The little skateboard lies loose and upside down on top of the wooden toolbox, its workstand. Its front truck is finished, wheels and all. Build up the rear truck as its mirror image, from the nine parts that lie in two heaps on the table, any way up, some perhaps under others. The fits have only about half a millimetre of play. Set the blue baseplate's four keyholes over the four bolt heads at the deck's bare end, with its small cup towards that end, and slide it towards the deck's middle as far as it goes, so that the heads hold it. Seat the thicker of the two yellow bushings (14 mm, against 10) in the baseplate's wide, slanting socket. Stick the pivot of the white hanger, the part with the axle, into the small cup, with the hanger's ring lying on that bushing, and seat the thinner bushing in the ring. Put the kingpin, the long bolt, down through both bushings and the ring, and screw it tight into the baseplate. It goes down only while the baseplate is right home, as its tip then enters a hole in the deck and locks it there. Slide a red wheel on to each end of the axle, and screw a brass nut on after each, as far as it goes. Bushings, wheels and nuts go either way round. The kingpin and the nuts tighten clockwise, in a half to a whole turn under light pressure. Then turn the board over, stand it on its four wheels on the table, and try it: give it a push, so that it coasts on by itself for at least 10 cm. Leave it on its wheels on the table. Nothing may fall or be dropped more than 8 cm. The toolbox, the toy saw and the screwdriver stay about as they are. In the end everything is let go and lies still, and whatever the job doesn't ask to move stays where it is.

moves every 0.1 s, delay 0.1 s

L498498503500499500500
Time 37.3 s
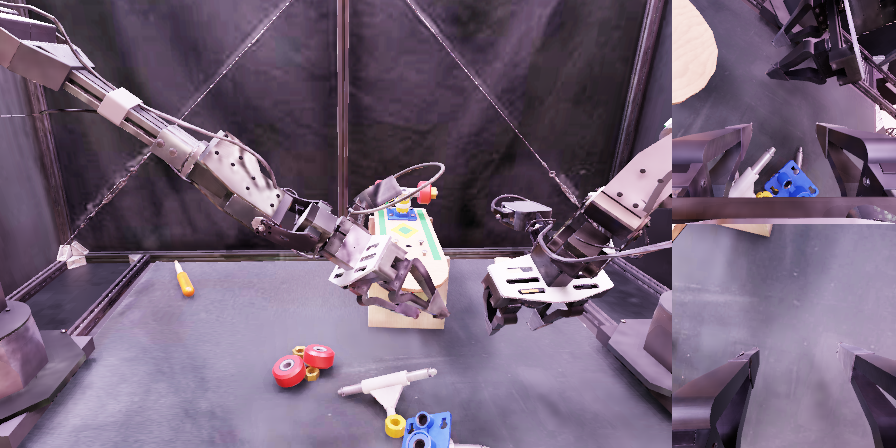C520 R557582376482587547597506525058 L529569365584554499469550581057

L493494510500496502500
L484486521501492504500
L474473531501488505500
L463465536501485506500
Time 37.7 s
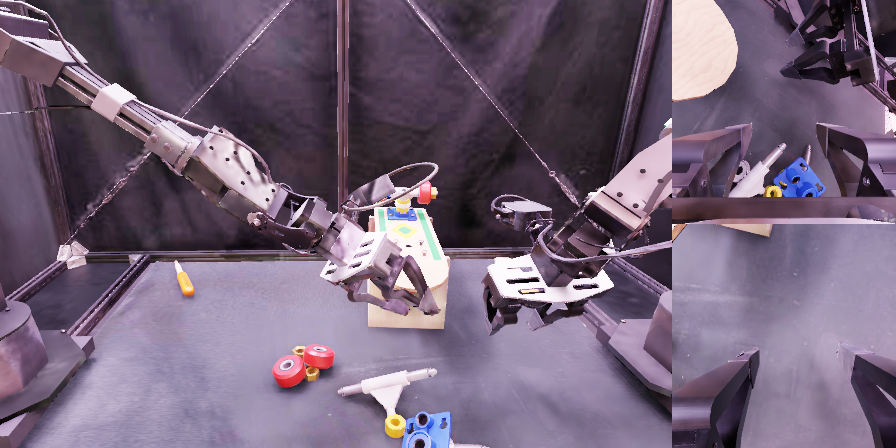C520 R557582376482587547597506525058 L527570367582557503463549579057

L452465537499484508500
L441467533497484510500
L432471527495485512500
L426475518493486514500
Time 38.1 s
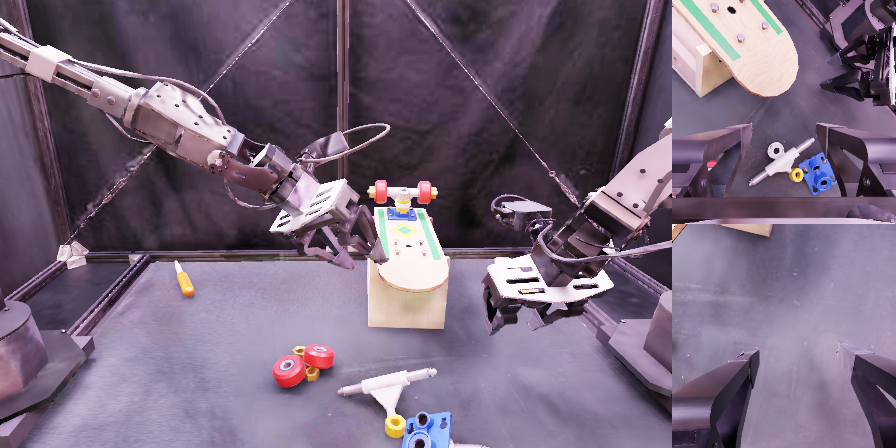C520 R557582376482587547597506525058 L508558381572567518442544568057

L423481509491489514500
L424486500489492514500
L428490492489495513500
L436494487489498511500
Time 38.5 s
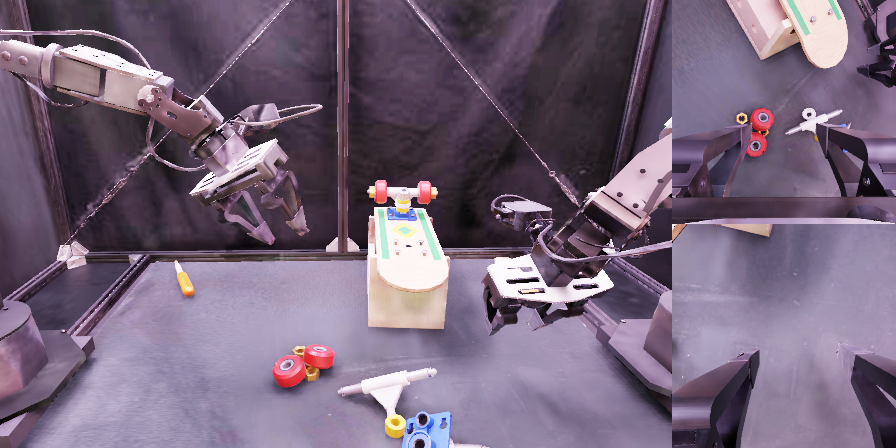C520 R557582376482587547597506525058 L482550383558579518427541554057

L446497485490499509500
L459500486492500507500
L474501490495501505500
L488503495498501504500
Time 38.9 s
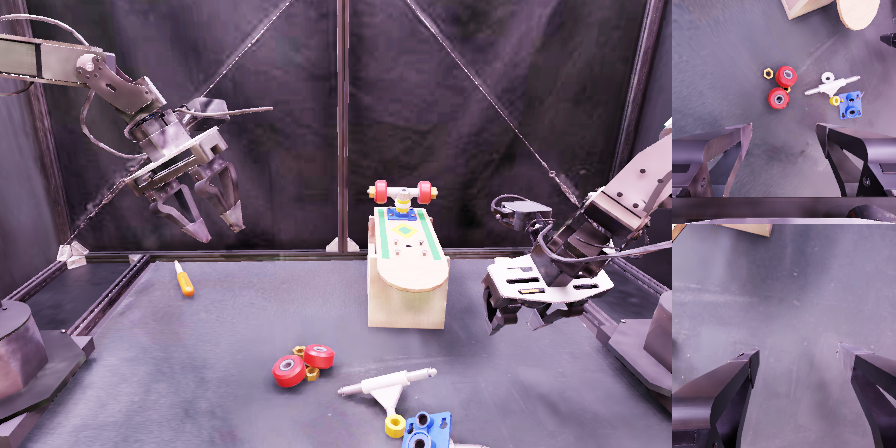C520 R557582376482587547597506525058 L464548377551586510422540548057

L496503499
L499503500
L500503500
L501502500
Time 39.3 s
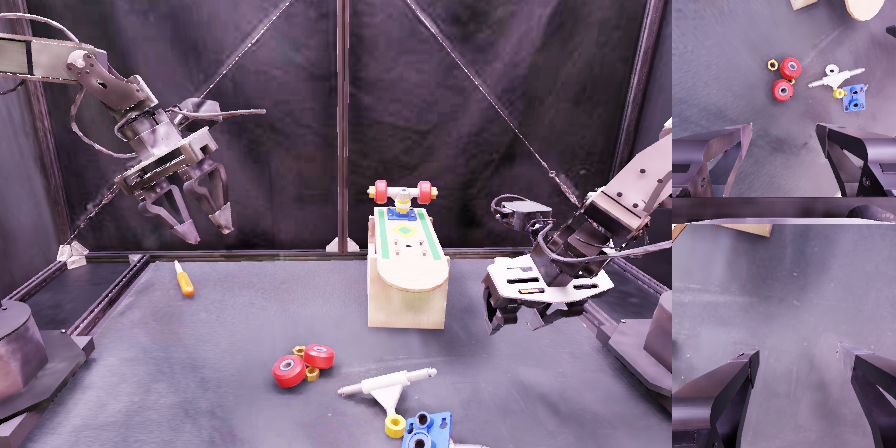C520 R557582376482587547597506525058 L462548376549587508422540548057

L501502500
L501502501
L501500500
hold
hold
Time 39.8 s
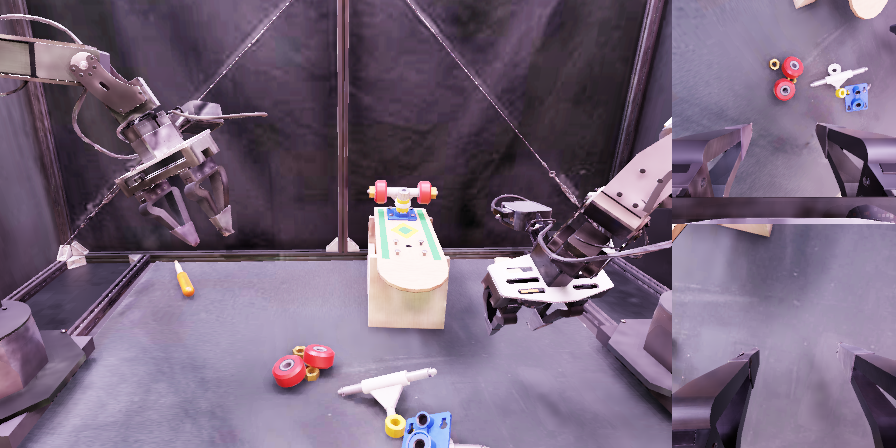C520 R557582376482587547597506525058 L462549377548587508421539548057

hold
R501493499498505502500 L500500509500498500500
R502485499497509503500 L500500517501496500500
R503465497493522508500 L498502539502491500500
R504449495489531512500 L497502555502487500500
R506437498484541515500 L495503572502483500478
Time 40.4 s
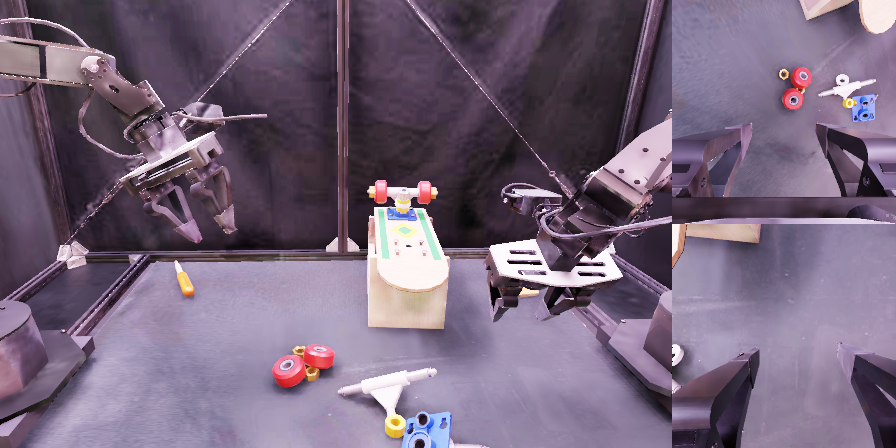C520 R558575376486589544599512508058 L461550385546588512418537544057

R507431501481547517500 L494504578502482499478
R504433508479550518500 L494504576503482499487
R502438513477551518500 L494503571503483499500
R496447516476550518500 L496500558503486499500
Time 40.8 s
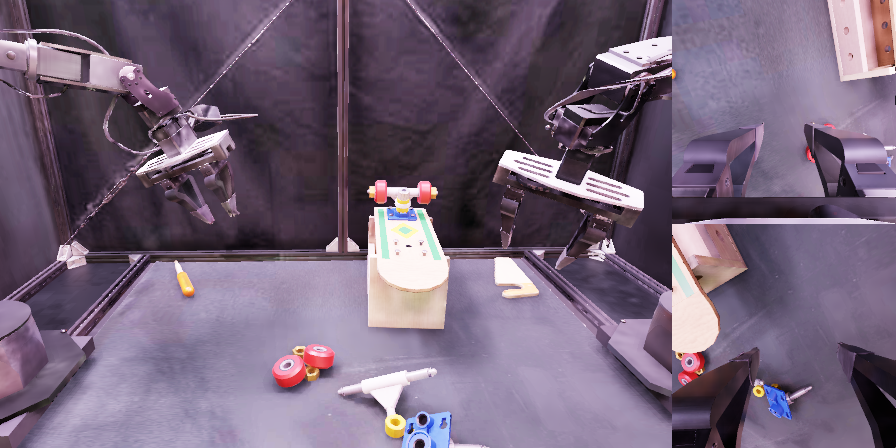C520 R561553378490595529582525448058 L457553411541588524410535527036

R492452516475549519500 L497500548503487499500
R490459511476543518500 L499497533503491499500
R490464507478537517500 L500497522502493499500
R491473502485524512500 L500495512501496499500
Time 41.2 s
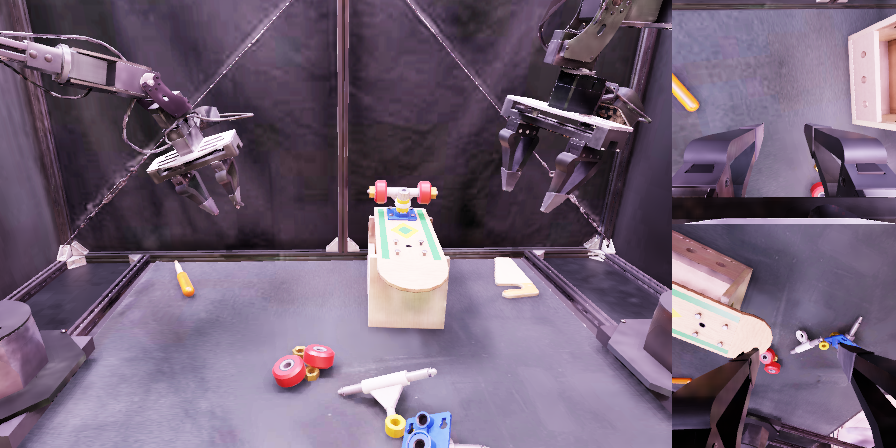C520 R559539384482598511538517409058 L456555425537588531407533516036

R493480499491513508500 L501495506
R495488497496505504500 L500494504
R497493498498502502500 L500495503
R498496499 L500496502
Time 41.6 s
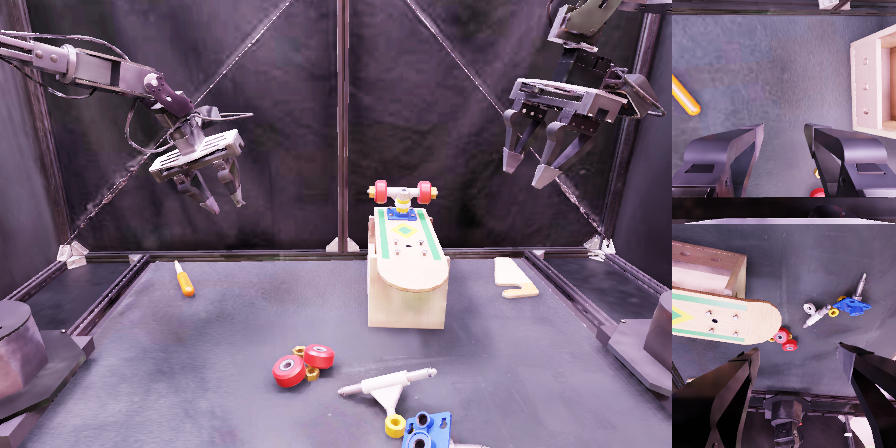C520 R558533384474597502516507402058 L455555427536588532407533514036

R497496499 L500496502
R497497499 L500496502
R498496499 L500496501
R498497499 L500497501
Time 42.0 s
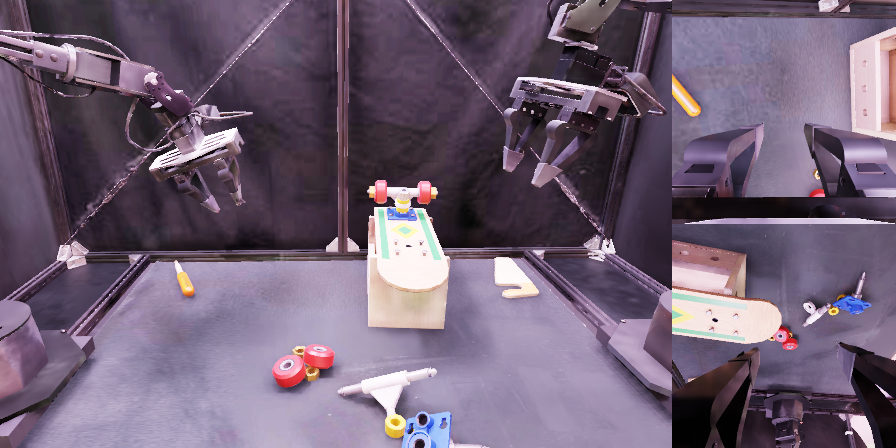C520 R558532384474596502516506401058 L455555428536588532407533513036

R499498499 L501497500
L500498500
hold
hold
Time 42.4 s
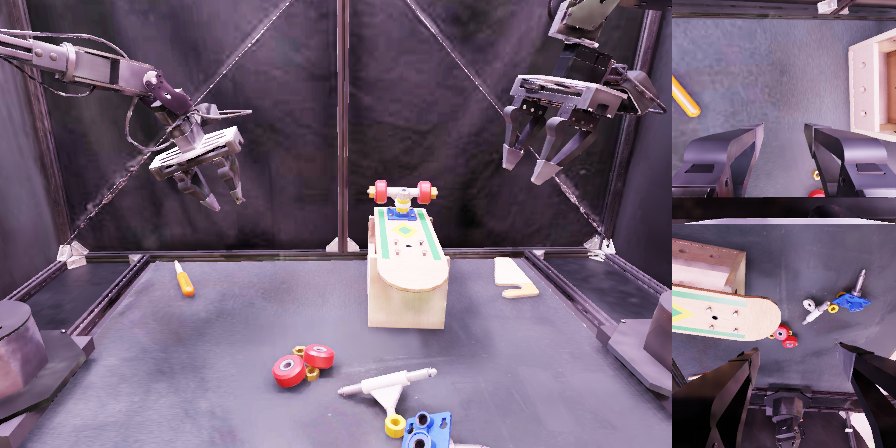C520 R557531384473596502515506401058 L455554428536587533407534513036

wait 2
R496502496499495498500
R493503492499491495500
R483512482498482489500
R475521473497475485500
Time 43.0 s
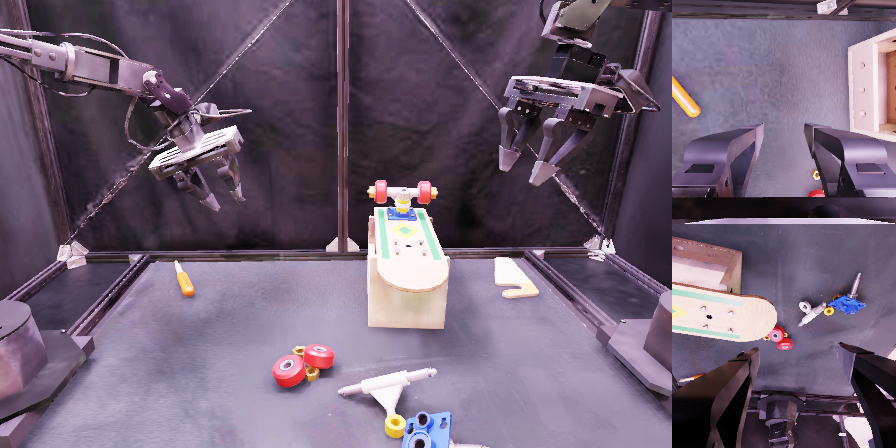C520 R555532383477597499521504402058 L455554428536587533407534513036

R466534464496471483500
R463542460496470483500
R462548458495471484484
R461549458495473486484
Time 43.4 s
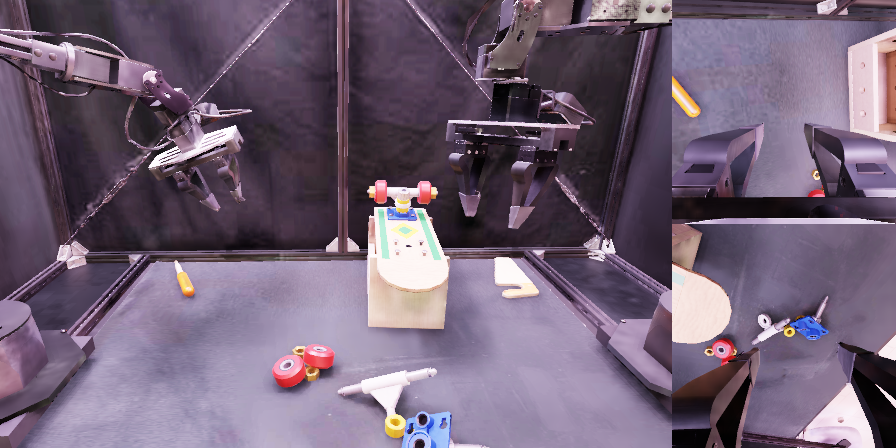C520 R544545371499600491552493415054 L455554428536587533407534513036

R462550459495475486491
R462550459495475487500
R464550460494475487500
R466549461494475487500
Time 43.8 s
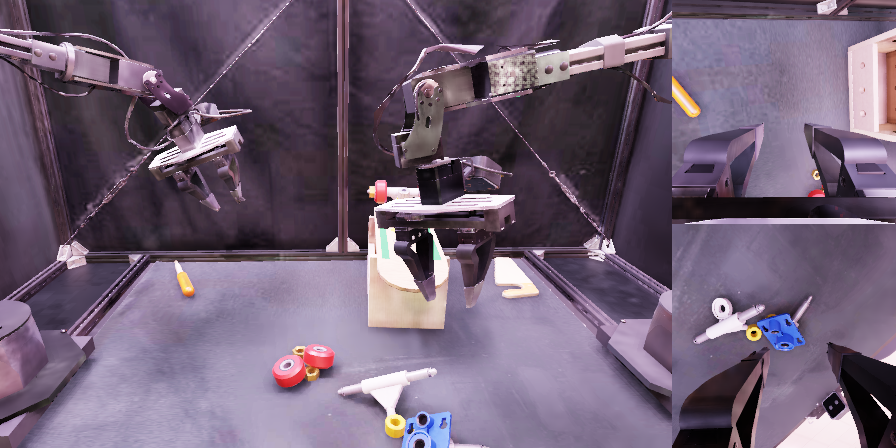C520 R532562358518598488571479433042 L455554428536587533407534513036

R471545464494476487500
R475541467494477487500
R483532473495481490500
R489525479495484492500
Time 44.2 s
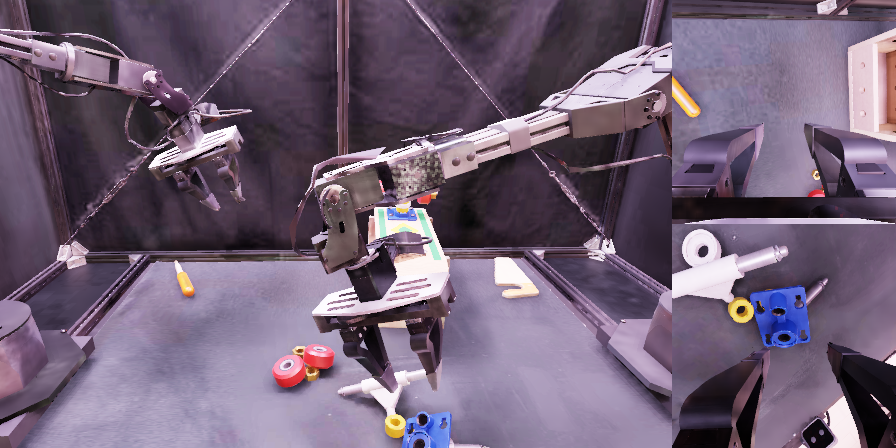C520 R520583344541591491582459460042 L455554428536587533407534513036

R495514486496490495500
R498506491498493497500
R499497495499497500500
R499493496
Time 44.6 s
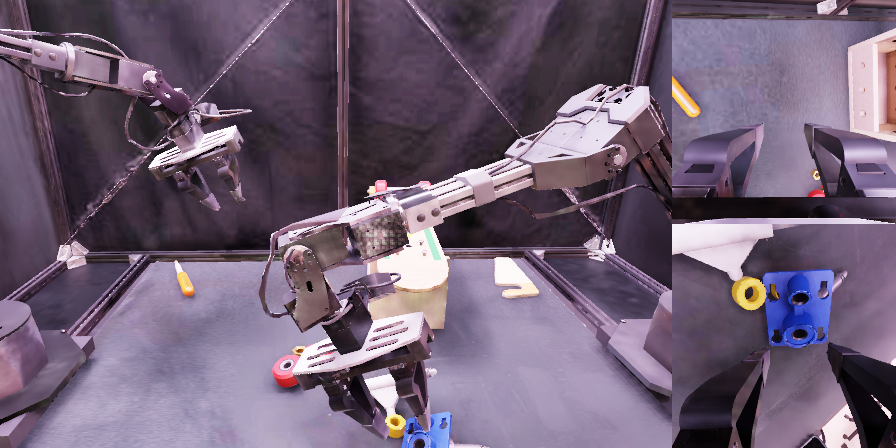C520 R518591340549587492582451471042 L455554428536587533407534513036

R500491496
R499491496
R499491497
R500491497
R500491497
R499491498
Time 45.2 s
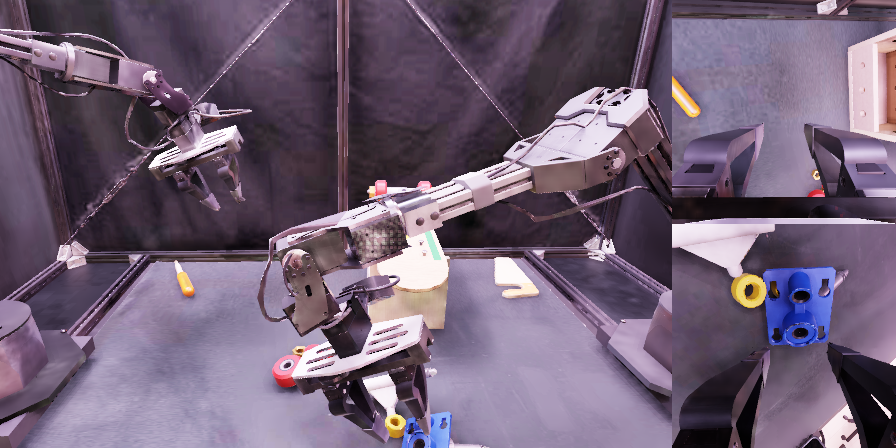C520 R518591340549587492582451471042 L455554428536587533407534513036

R500493499
R500495501
R500497500
hold
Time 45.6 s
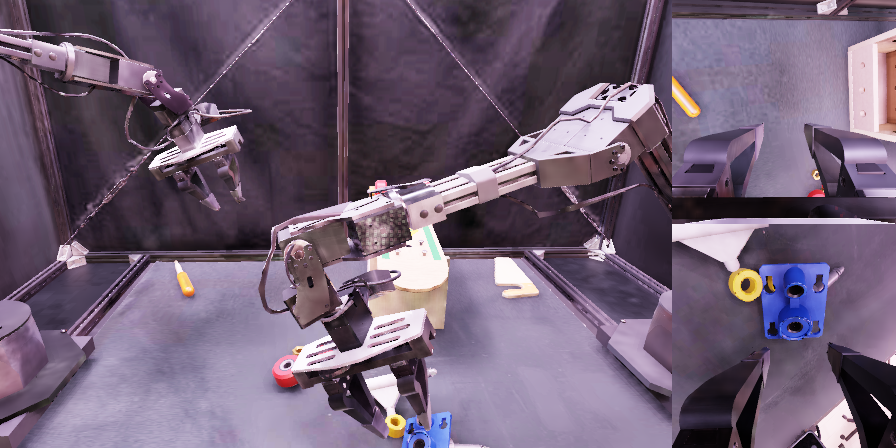C520 R518589339548587492583452472042 L455554428536587533407534513036

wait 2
R503502500
R504504501501500500500
R506509501
R508513501502501500500
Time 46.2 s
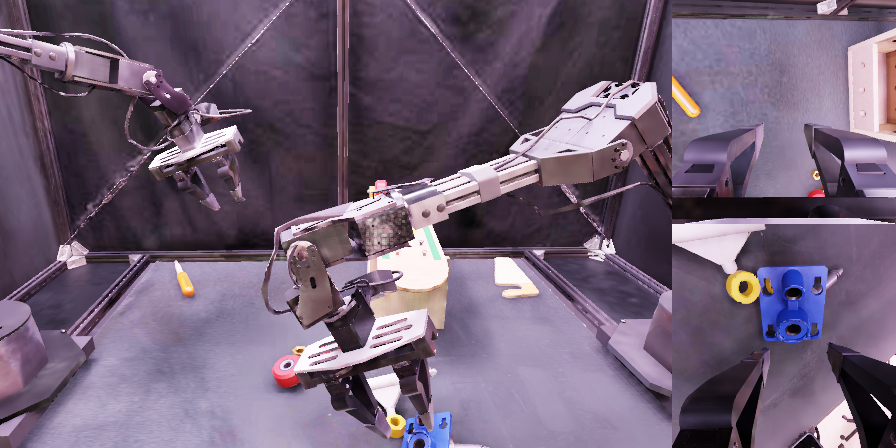C520 R519590339548587492583452472042 L455554428536587533407534513036

R508515501
R507515500
R505511499
R504507499
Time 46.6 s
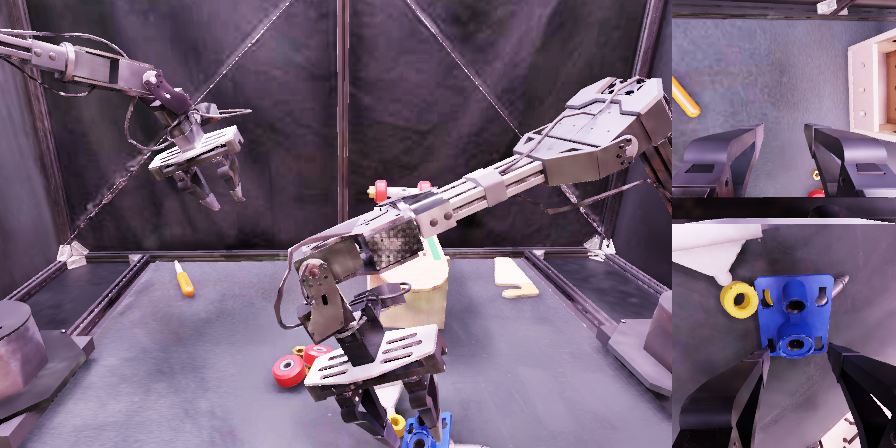C520 R521594340548587493583452471042 L455554428536587533407534513036

R502504500
R501502500
hold
hold
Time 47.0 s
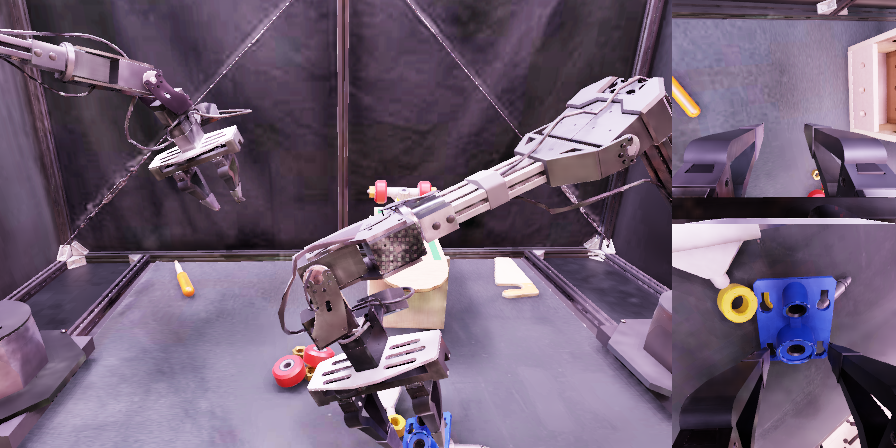C520 R522595339548588493583452471042 L455554428536587533407534513036

R500502500
hold
R500501501500500500460
R500501500500500500460
R500501500500500500472
R500501500500500500472
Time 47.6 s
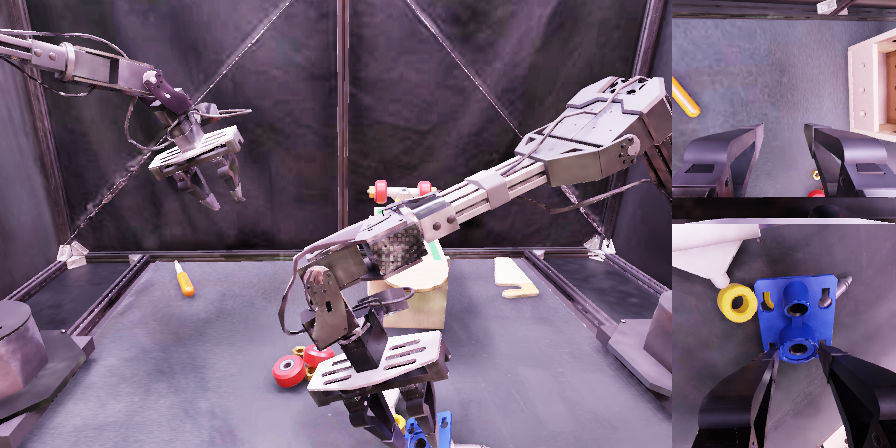C520 R522595339548588493583453471029 L455554428536587533407534513036

R500501500500500500472
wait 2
R500500498
R500498497
R500490495
R499483493
R498474495
R496467496
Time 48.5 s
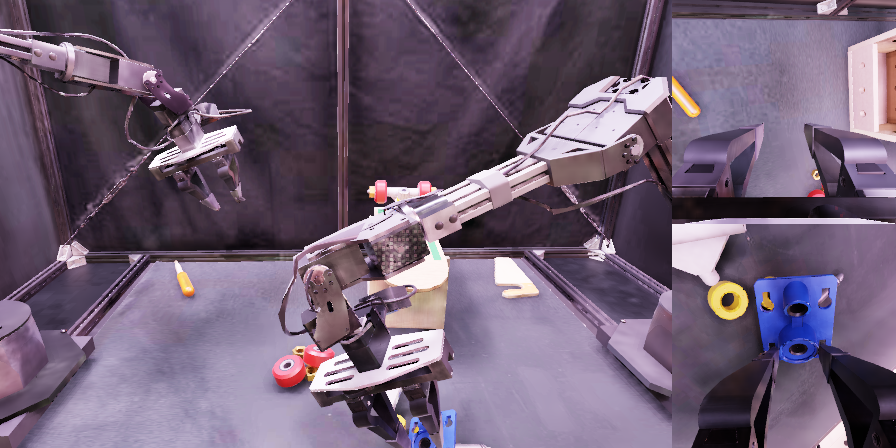C520 R523593338549587494582451470029 L455554428536587533407534513036

R496471498
R497477498
R497486498
R496491499
